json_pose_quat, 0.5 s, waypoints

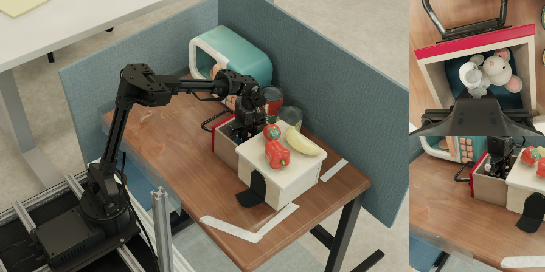R 361 -27 75, 1 -1 -100, 99 -14 1, 12. Camera -244 -694 981, 41 57 -71, 81 -59 0
{"arm": {"position": [0.361, -0.027, 0.075], "rotation": [0.008, 0.755, 0.656, 0.002], "gripper": 0.012}}

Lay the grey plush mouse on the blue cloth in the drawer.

{"arm": {"position": [0.361, -0.028, 0.065], "rotation": [0.006, 0.754, 0.656, 0.002], "gripper": 0.000}}
